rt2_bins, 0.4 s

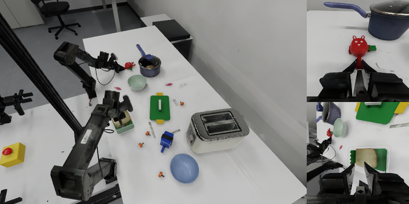R 140 -53 135, 25 57 -79, 9 -82 -56, 24. L 279 439 12, 82 12 -56, 14 -99 -1, 12. Camera 123 -568 798, 24 58 -78, 92 -39 0

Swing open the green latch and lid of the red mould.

0 132 143 136 167 116 122 185 126 124 158 130 129 118 255
